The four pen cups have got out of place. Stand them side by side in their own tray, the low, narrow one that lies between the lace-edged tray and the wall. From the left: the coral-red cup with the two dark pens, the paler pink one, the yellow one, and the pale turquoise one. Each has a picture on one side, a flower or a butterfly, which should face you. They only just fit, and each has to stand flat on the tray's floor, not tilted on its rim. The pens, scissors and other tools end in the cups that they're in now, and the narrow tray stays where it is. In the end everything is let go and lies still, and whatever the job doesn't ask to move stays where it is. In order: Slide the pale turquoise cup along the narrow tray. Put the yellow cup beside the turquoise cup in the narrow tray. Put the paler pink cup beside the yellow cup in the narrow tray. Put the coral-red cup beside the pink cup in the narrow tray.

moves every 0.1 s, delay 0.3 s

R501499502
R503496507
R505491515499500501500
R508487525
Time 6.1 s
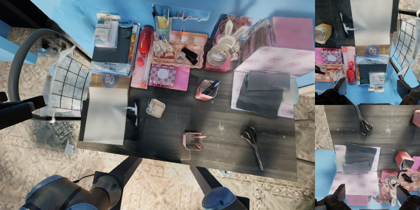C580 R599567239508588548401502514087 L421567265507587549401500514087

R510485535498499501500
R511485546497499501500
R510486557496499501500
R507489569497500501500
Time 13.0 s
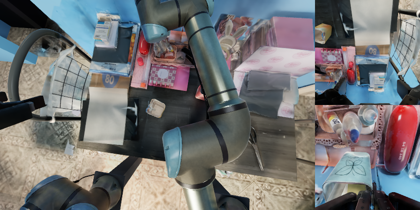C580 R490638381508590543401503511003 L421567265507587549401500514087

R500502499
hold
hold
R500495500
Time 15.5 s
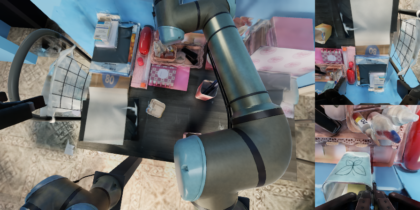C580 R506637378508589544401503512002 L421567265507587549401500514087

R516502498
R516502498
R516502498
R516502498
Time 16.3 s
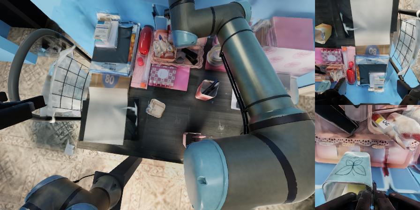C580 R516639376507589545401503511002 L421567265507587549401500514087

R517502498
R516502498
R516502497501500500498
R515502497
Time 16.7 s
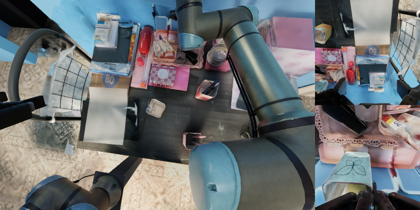C580 R523640375507588546401503511002 L421567265507587549401500514087

R515502498
R510501499
R510502499
R509502498
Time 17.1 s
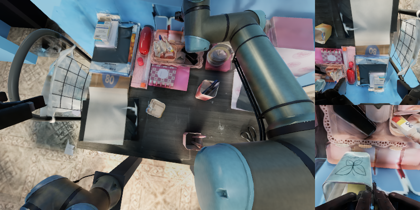C580 R529640374507588547401503511002 L421567265507587549401500514087

R511502498501500499498
R509501499
R508501499
R508501499
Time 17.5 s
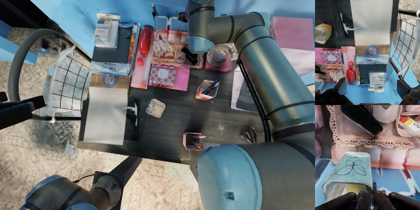C580 R532641374507588547401503511002 L421567265507587549401500514087

R507501499
R507501499
R506501499
R505501499
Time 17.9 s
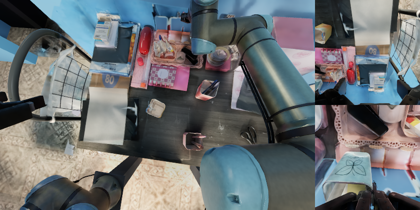C580 R535641373508588548401503511002 L421567265507587549401500514087

R504500500
R504500500
R504501499
R504501499
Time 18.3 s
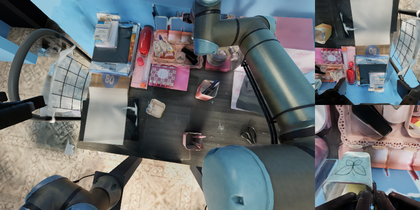C580 R536641373508588548401503511002 L421567265507587549401500514087

R503501499
R503500500
R503501500
R503501500
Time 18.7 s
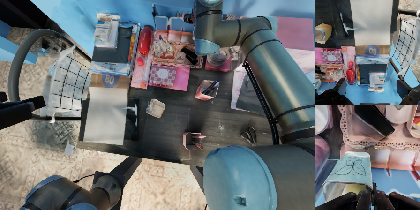C580 R538641373508588548401503511002 L421567265507587549401500514087

R503501500
R503500499501499500498
R503500500
R503500499
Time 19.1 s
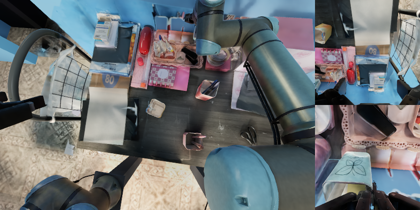C580 R539642373508588548401503511002 L421567265507587549401500514087

R503501500
R503501500
hold
hold
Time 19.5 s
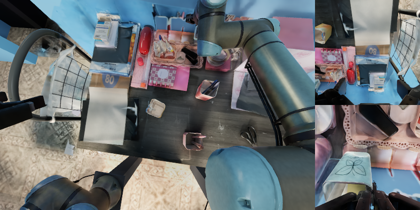C580 R540642373508587548401503510002 L421567265507587549401500514087

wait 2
R500505500
R500509500
R501512500
R501513500
R501511500
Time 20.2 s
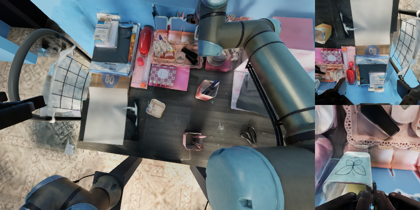C580 R540642373508587549401503510002 L421567265507587549401500514087

R500510500
R501510500
R501510500
R501508499
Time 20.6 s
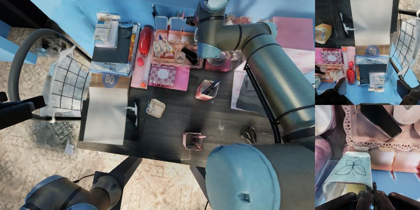C580 R540645373508587549401503510002 L421567265507587549401500514087

R500507498
R500507498
R500506498
R500505499
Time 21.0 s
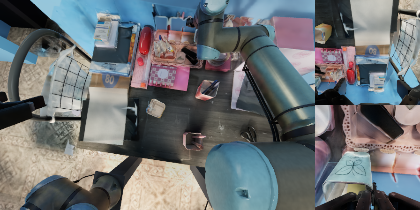C580 R541647373508587549401503510002 L421567265507587549401500514087

R500506499498500500498
R500505499
R500505500
R501504501498500501498
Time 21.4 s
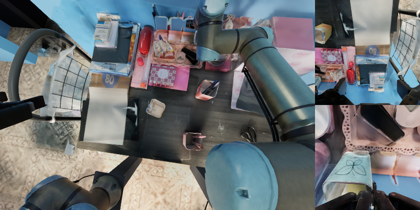C580 R541649372508587548401503510002 L421567265507587549401500514087

R501504502
R501504502497500501498
R501504502
R501503503497500500498
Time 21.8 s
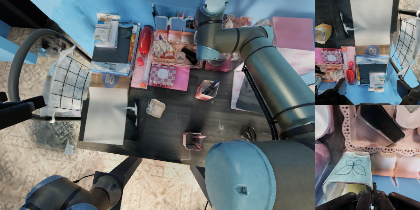C580 R541649372507588546401503510002 L421567265507587549401500514087

R501504502
R500504502
R501504500
R502503500
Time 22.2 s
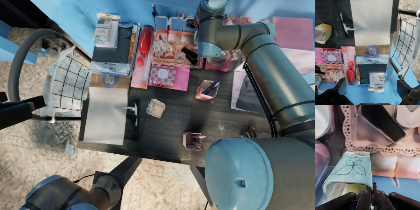C580 R541650373507590544401503510002 L421567265507587549401500514087

R503502500
R502502500
hold
hold
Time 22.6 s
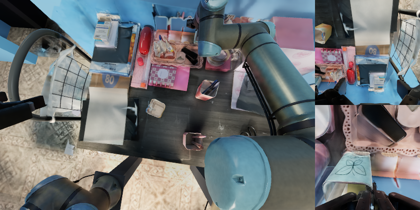C580 R542651373507590544401503510002 L421567265507587549401500514087

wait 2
R500501500499500500514
R500501500499500500514
R500501500499500500513
hold
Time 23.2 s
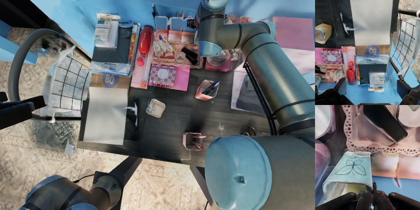C580 R542651373507590544401503510003 L421567265507587549401500514087

hold
hold
hold
hold
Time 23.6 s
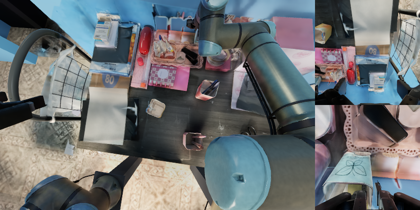C580 R542651373507590543401503510016 L421567265507587549401500514087

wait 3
R500495497
R500489494
R499484492
R499481493
R498483493500500500510
R498483492500500500510
R498483492500500500509
R498482492
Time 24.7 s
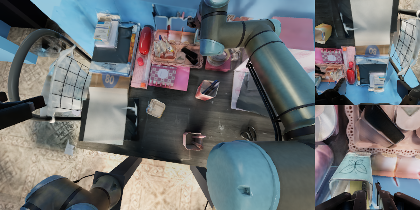C580 R542646371507590543401503510017 L421567265507587549401500514087

R498485494
R498491497
R498496499
R499498499
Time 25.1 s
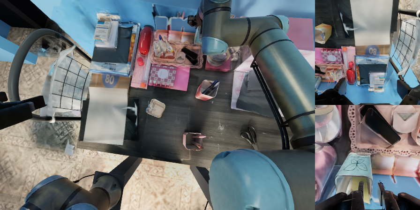C580 R542641368507590542401503510026 L421567265507587549401500514087

R499498499
R499498500
R499497500
R499498500
hold
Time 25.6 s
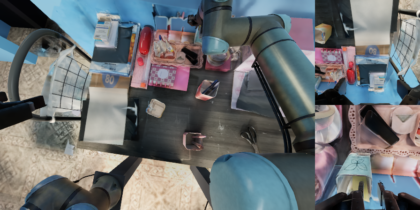C580 R541640368507590542401503510026 L421567265507587549401500514087

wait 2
R497499496500498500500
R488496486499493500500
R475492470498486500500
R462488453497479499500
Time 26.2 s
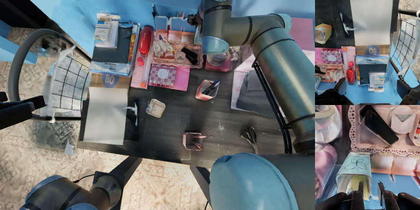C580 R541640368507590542401503510026 L421567265507587549401500514087

R452487436497474499500
R446486421497469499500
R443487408497465500500
R443489396498462500500
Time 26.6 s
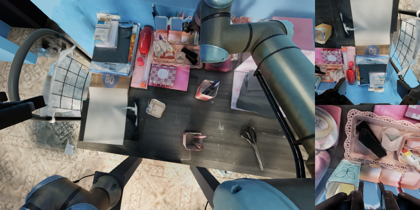C580 R529636353498592540401504487026 L421567265507587549401500514087

R446493388499462501500
R450496384500462502500
R456500385501464503500
R462503390502466503500
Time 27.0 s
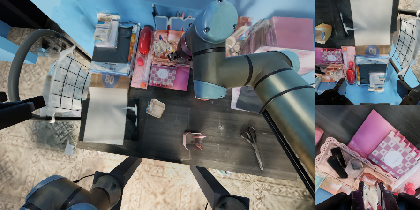C580 R509633316481593532417503444026 L421567265507587549401500514087

R470506400503471503500
R477506415503475503500
R484506435502481502500
R490504460501488501500
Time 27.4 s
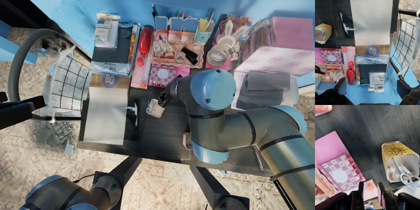C580 R494633276466591522448502415026 L421567265507587549401500514087

R496503482501495501500
R499501495
hold
hold
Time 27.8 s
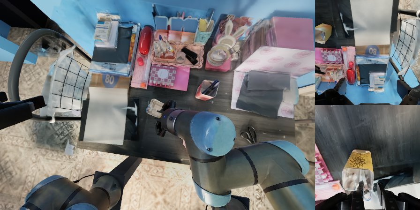C580 R490635258461590518464503407026 L421567265507587549401500514087

hold
R498506501
R496511501
R495517501
R495517500
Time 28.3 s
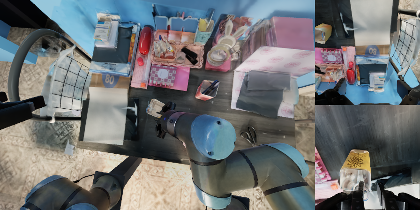C580 R490635258460590518464503407026 L421567265507587549401500514087

R495518500
R494517500
R496512500
R496512501
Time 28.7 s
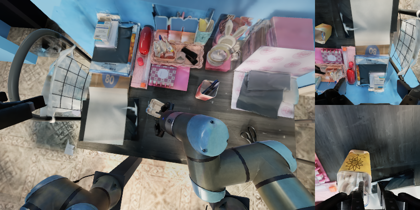C580 R488640258460590519464503407026 L421567265507587549401500514087

R496512501
R494515502
R494513501
R495512502
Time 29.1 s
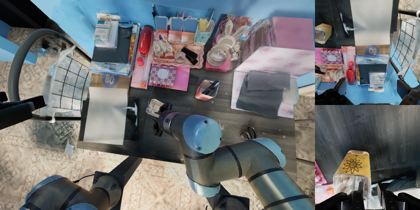C580 R487645259460590519464503407026 L421567265507587549401500514087

R496510502
R497509501
R497507501
R497506500
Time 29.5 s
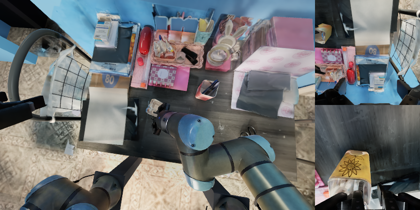C580 R485649260460590518464503407026 L421567265507587549401500514087

R498504500499500499474
R499502500499500499474
R500501500499500500476
R500501500500500500492
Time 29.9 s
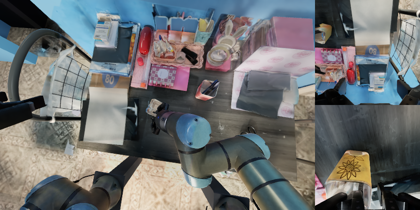C580 R484651260460590518464503407024 L421567265507587549401500514087

hold
hold
hold
hold
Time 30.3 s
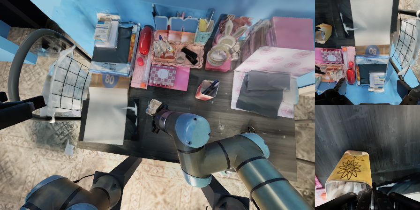C580 R484651260460590518464503407002 L421567265507587549401500514087

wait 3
R500495499
R500489499
R500483499
R499481501
R499486501
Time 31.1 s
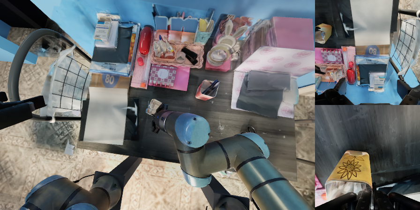C580 R484650260461590518464502407002 L421567265507587549401500514087

R499493501
R500497500
R500498500
R500498500
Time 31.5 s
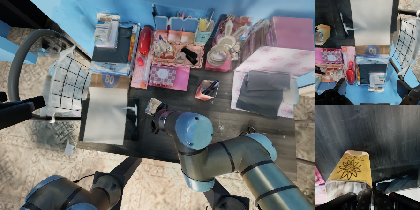C580 R484645260461590518464503407002 L421567265507587549401500514087

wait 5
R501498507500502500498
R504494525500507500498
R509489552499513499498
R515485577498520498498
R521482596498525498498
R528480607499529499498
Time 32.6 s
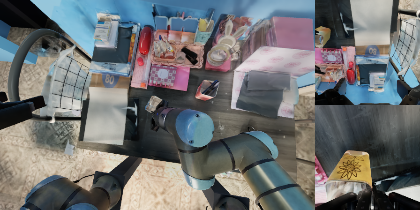C580 R485642267462590521457503410002 L421567265507587549401500514087

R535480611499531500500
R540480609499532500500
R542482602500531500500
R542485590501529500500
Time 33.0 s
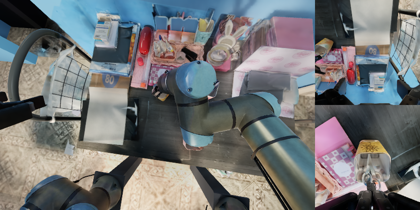C580 R494635304472591531430502429001 L421567265507587549401500514087

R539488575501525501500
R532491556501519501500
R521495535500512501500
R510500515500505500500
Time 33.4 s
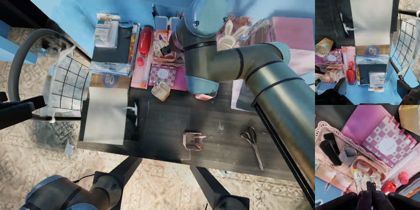C580 R509628338485591540409502459001 L421567265507587549401500514087

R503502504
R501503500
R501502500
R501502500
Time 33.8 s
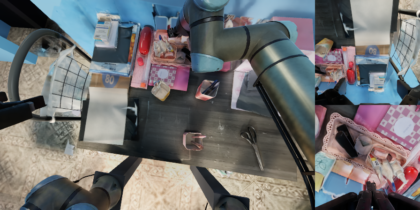C580 R514626347488590541405502468001 L421567265507587549401500514087

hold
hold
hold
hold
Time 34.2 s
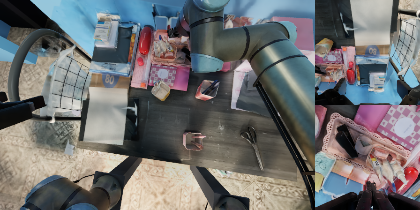C580 R514627347488590541405502469001 L421567265507587549401500514087

hold
R498500496500499500500
R491501483500495500500
R482502463500489499500
R472501444501483498500
R468503428502479498500
R466505417503476498500
R467508408503475499500
